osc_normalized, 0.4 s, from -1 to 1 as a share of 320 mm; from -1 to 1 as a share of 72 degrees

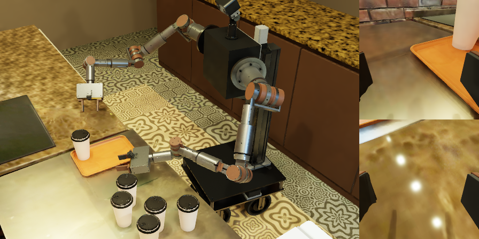R 807 -233 94, 23 66 -71, 95 -32 1, 72. L 770 259 79, 91 -36 -19, -37 -93 0, 72. Base. Camera 1061 1734 1338, -31 -77 -56, -93 37 0

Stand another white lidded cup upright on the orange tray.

[0.000, 0.000, 0.000, 0.000, 0.000, 0.000, -1.00, -0.002, 0.089, 0.016, -0.010, -0.047, 0.160, -1.00, 0.000, 0.000, 0.000]
